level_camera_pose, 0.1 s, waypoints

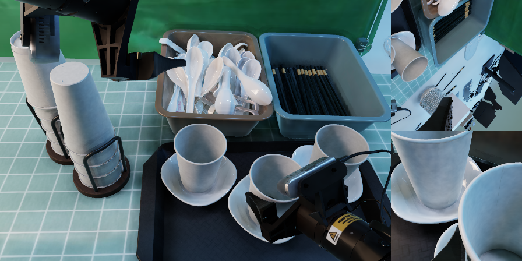R 135 444 281, -44 45 78, 87 -1 49, 78. L -22 168 315, 60 56 57, 0 -72 70, 95. Camera 526, 2 74 67, 100 -2 0
R534611320456545578587499549078 L494542329560556557500428570095

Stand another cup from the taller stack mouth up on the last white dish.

R534611320456546577587499550078 L494542329560555558501428569095
